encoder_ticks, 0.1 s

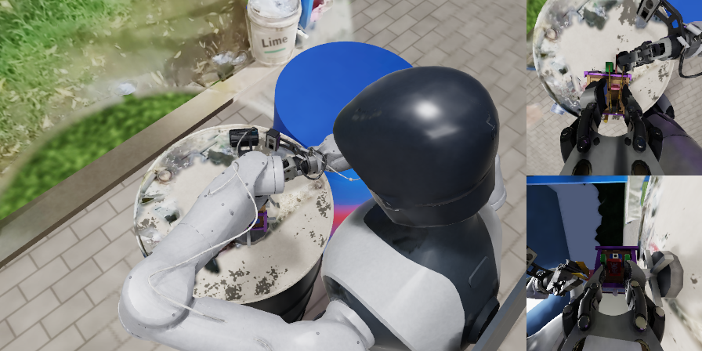R joints -27 -37 -3 -93 65 -31 19, 436 -43 131, 41 91 4, 0 5 -100, 32. L joints -29 -58 15 -116 -23 39 -45, 403 4 223, 39 -30 -87, -63 -78 -2, 25. Camera -13 398 1192, 36 -37 -86, -72 -70 0
1741,1631,2010,984,2792,1701,2269,32,1714,1388,2220,732,1784,2493,1536,25

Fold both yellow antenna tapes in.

1738,1683,2001,953,2730,1686,2254,34,1695,1444,2219,713,1793,2464,1529,26
